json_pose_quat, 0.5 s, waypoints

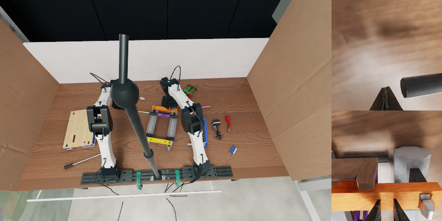R 408 -94 107, -1 0 -100, -23 -97 0, 13. L 439 219 71, 2 -20 -98, -24 -95 19, 2. Camera -149 -35 1010, 51 -3 -86, -5 -100 0
{"right": {"position": [0.408, -0.094, 0.107], "rotation": [0.001, 0.993, -0.118, -0.006], "gripper": 0.013}, "left": {"position": [0.439, 0.219, 0.071], "rotation": [0.100, 0.987, -0.120, 0.024], "gripper": 0.002}}

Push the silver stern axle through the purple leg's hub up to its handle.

{"right": {"position": [0.398, -0.099, 0.079], "rotation": [0.018, 0.992, -0.117, -0.039], "gripper": 0.012}, "left": {"position": [0.444, 0.221, 0.058], "rotation": [0.104, 0.987, -0.118, 0.014]}}
